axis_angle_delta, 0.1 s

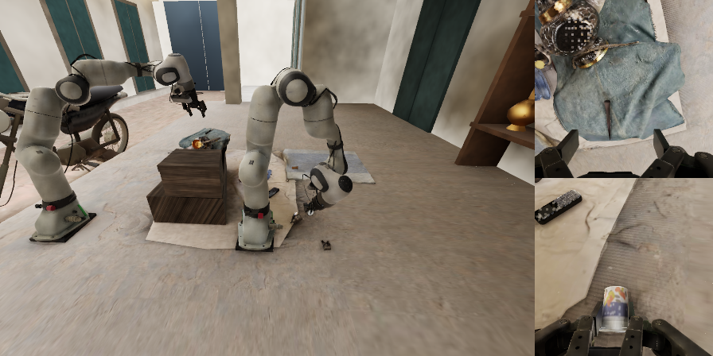R 134 -741 25, 54 26 -80, 28 -95 -12, 33. L 537 -60 415, 29 -8 -95, 26 97 0, 88. Camera -814 -565 745, 87 5 -49, 5 -100 0

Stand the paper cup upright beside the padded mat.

right position: 0.0 -0.1 0.3; rotation: -0.19 0.93 -0.32 0.4; gripper: 0.0
left position: 0.0 0.0 0.0; rotation: -0.63 0.78 0.03 0.1; gripper: 8.8
